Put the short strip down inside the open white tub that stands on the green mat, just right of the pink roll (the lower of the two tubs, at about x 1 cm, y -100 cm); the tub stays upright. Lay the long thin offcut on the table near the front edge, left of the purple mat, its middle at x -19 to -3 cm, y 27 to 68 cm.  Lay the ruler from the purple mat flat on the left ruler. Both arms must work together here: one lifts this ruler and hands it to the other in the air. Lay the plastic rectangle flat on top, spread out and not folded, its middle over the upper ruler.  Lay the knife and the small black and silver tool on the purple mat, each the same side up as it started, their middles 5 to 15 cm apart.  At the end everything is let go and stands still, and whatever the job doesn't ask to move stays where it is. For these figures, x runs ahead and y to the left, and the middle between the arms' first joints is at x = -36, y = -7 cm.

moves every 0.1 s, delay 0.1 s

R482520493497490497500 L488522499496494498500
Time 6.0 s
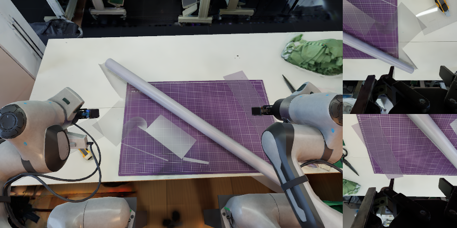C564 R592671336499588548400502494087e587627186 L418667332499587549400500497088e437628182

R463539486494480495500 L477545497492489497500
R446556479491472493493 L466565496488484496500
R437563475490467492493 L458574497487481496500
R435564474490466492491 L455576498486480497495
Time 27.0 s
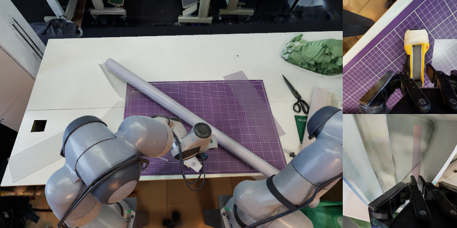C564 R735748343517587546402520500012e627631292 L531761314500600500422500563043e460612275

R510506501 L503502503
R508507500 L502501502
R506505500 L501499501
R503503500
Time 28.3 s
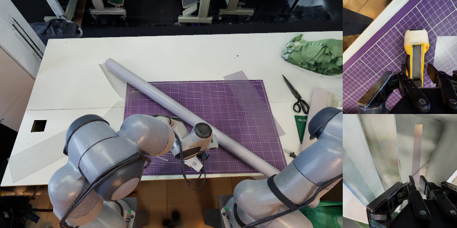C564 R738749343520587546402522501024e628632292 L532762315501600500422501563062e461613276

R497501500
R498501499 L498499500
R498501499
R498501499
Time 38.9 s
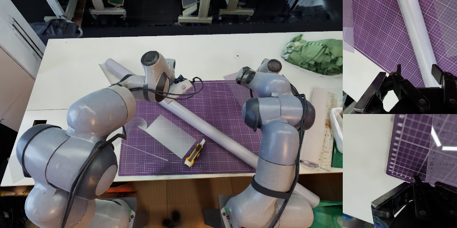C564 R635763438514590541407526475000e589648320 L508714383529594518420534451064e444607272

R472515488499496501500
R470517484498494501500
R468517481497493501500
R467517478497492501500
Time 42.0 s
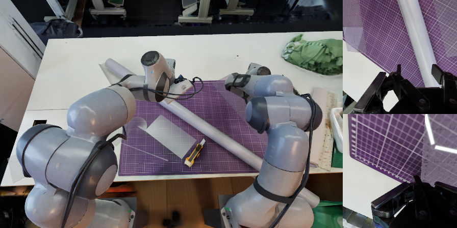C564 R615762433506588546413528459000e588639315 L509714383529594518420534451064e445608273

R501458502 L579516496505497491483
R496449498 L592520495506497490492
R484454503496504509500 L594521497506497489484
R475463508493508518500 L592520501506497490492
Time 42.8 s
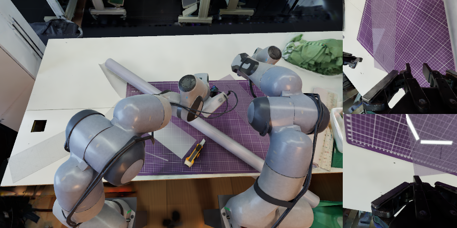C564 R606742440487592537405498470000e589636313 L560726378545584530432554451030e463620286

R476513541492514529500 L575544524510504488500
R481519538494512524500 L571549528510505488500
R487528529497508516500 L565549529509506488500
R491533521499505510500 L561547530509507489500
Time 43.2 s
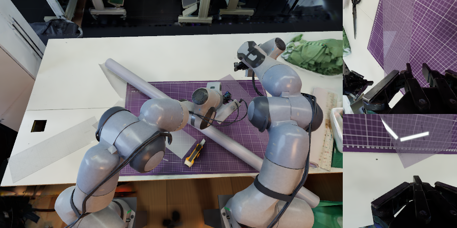C564 R600746448469590532405473484000e593646318 L580741381555576535437565457029e474636295

R493525514501502506500 L548539526507505492500
R494513510501501505500 L536531524506504494500
R496502508502501504500 L523514520505503496500
R497496508502502504500 L515500515505502497500
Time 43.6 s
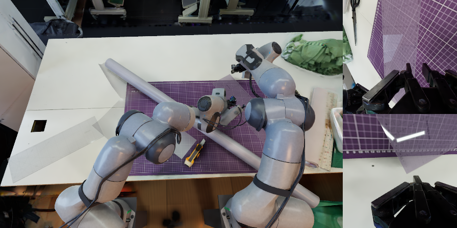C564 R599753450468589531406471485000e594653321 L591755385560572535440569460029e480653303

R498495506502502504500 L510491510504502498500
R498496505502501504500 L507488507504503499500
R498498503501501503500 L505489505504503499500
R499500502 L504491504503503499500
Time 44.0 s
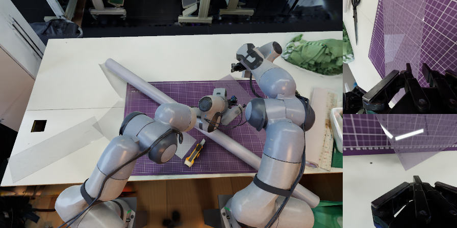C564 R598752451466588532406469486000e594654321 L593755387561571536441571462029e481657304

R499501501 L502493503502502499500
R499502501 L501496502
R499502501 L499498502
L498500501
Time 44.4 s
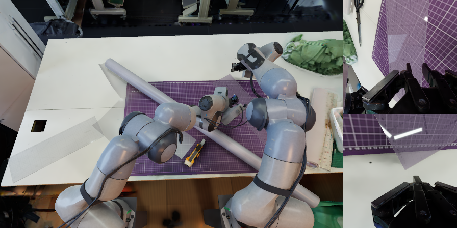C564 R598752451465588533406468486000e595654321 L594753388562570536440572464029e481657304

hold
L500502499
L500502498
L500502498
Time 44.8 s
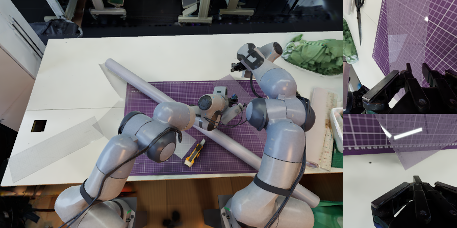C564 R598752452465588533406468486000e595655322 L594753388562570536441572464029e480657304

hold
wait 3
R499503500
R499506500
R499507500
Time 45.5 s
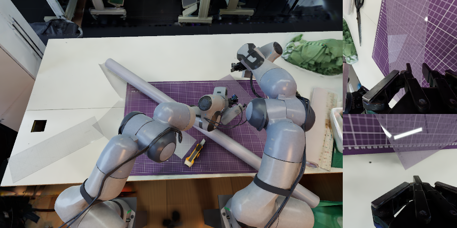C564 R598752452465588533406468486000e595655322 L594753388562569536441572464029e480657304

R498508501
R498509503
R498508504
R497508504
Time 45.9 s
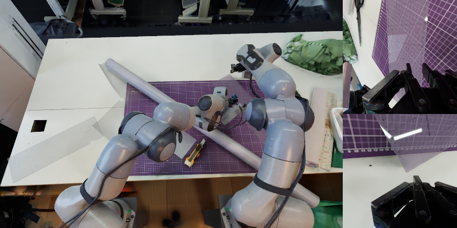C564 R598755451465588532406468486000e595656322 L594753388562569536441572464029e480657304

R497509504
R497507504
R497508505
R497508505
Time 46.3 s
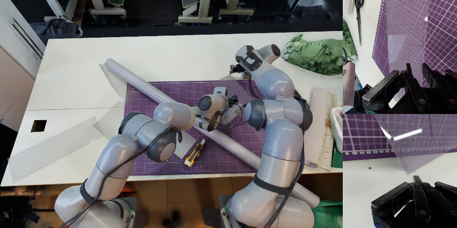C564 R597757452464588532407467486000e595658323 L594753388562569536441572464029e480657304

R498507505
R498508505
R498509506
R498508506
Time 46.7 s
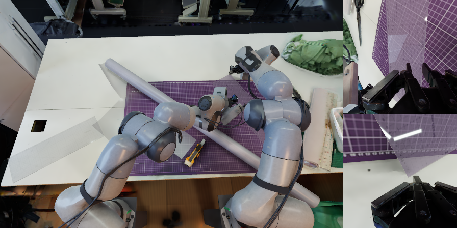C564 R597759452464588531407467486000e595660323 L594753388562569536441572464029e480657304

R498507505
R498506505
R499505504
R499504504
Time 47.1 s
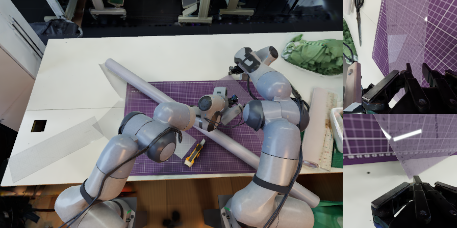C564 R597761452464588531407467486000e595661324 L594753388562569536441572464029e480657304

R499504504
R499504504
R499505504
R500506504
R500508504
R500509504
R500510503
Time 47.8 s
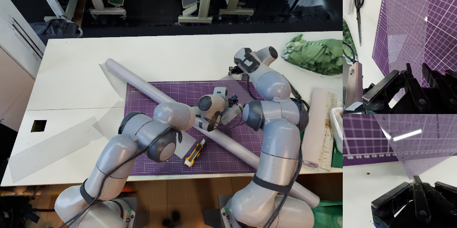C564 R597762453464588531407467486000e595662324 L594753388562569536441572464029e480657304

R500512503
R500513503
R500514503
R500500500500500500500
hold
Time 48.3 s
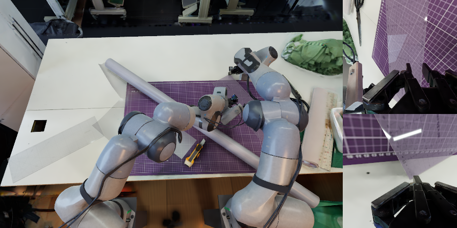C564 R597762453464588532407467486000e595662324 L593753388562570536441572464029e480657304

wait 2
R500503499
R500507498
R500511496
R500517495
R500522493
R499528492
R499531491
R499533490
R499536489
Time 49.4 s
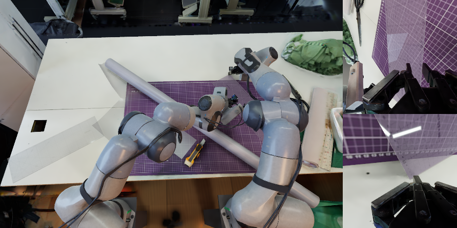C564 R597762453463587532407466486000e595663324 L593753388562570536441572464029e480657304

R500538488
R500539487
R500541486
R500543485
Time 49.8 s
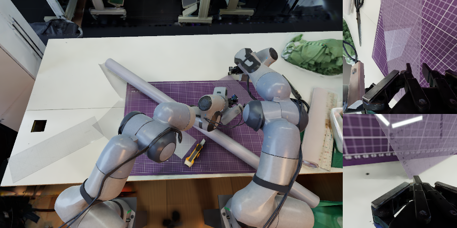C564 R597762453463587533407466486000e595663324 L593753388562570536440572464029e480657304

R500545484
R500547484
R500548483498500498500
R500548483498500498500
